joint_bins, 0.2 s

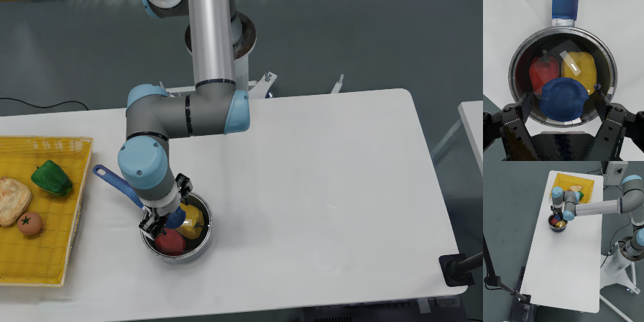R joints 121 -120 -80 -70 90 127, 655 233 130, 0 0 -100, -99 11 0, 79. Camera 841 521 1020, -39 -21 -90, -44 90 -2

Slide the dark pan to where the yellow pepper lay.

128 129 131 124 128 128 227
